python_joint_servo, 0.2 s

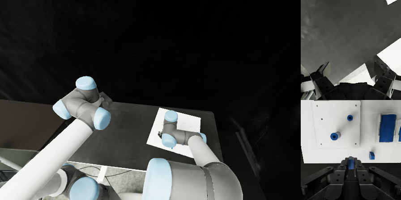R joints -188 -99 140 -131 -90 8, 345 -162 79, 0 0 -100, -27 -96 0, 10. L joints -204 -117 115 -90 -89 18, 336 247 307, 3 0 -100, -68 -74 -2, 85. Camera -127 -43 964, 70 1 -71, 3 -100 3
right.servo_j([-3.275, -1.723, 2.438, -2.281, -1.575, 0.137])
right.gripper.move(0.010)
left.servo_j([-3.569, -2.035, 2.015, -1.570, -1.558, 0.313])
left.gripper.move(0.085)

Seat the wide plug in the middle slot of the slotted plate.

right.servo_j([-3.275, -1.650, 2.356, -2.273, -1.575, 0.138])
right.gripper.move(0.000)
